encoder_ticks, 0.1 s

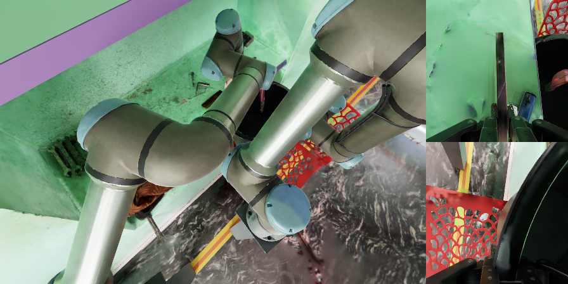R joints 4 -63 140 -166 -78 -10, 214 -584 -108, 21 6 -98, 95 24 22, 18. L joints 28 -35 53 -130 -94 -159, 531 -519 70, 11 -36 -93, -99 -13 -7, 13. Camera 49 -32 745, 35 -26 -90, -59 -81 0
2094,1335,3643,161,1157,1938,18,2368,1653,2650,566,983,242,13

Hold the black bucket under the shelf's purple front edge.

2094,1335,3643,162,1156,1938,0,2361,1639,2667,577,931,207,0
